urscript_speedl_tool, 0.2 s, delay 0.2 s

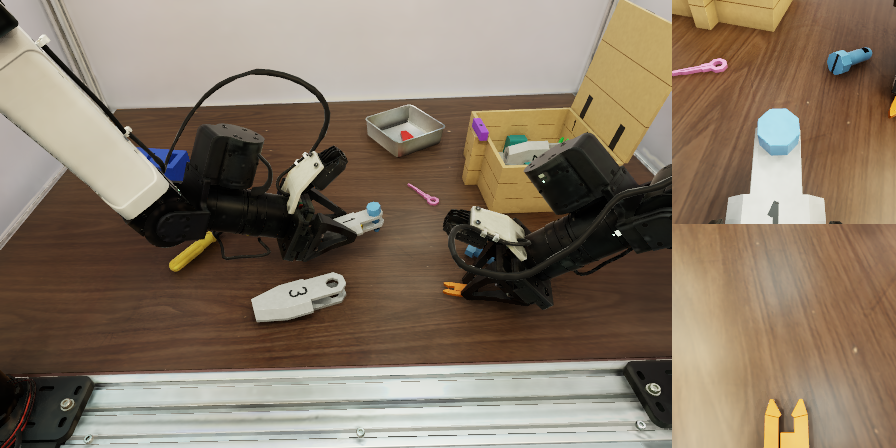R 167 438 366, -64 75 17, 27 1 96, 19. L -5 396 446, 86 43 26, 29 0 -96, 43. Camera 454, -2 66 75, 100 3 0

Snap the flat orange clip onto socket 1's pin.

speedl(in_tool([0.005, -0.013, 0.028, -0.45, -0.20, 0.31]), a=5) # right
rq_move(255) # right
speedl(in_tool([0.000, 0.000, 0.000, 0.00, 0.00, 0.00]), a=5) # left
rq_move(255) # left
